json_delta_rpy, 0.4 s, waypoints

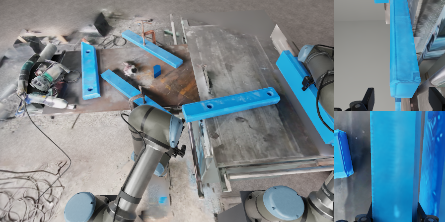R 589 -766 150, -2 0 -100, 7 -100 -1, 50. L 453 -48 33, 85 -53 0, 0 -1 -100, 74. Camera -103 47 995, 56 0 -83, -3 -100 -1

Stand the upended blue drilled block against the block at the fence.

{"right": {"position": {"x": 9.3, "y": -12.6, "z": -18.8}, "rotation": {"roll": -0.1, "pitch": -1.0, "yaw": -1.2}, "grip": 0.11}, "left": {"position": {"x": 22.3, "y": -14.4, "z": -1.3}}}
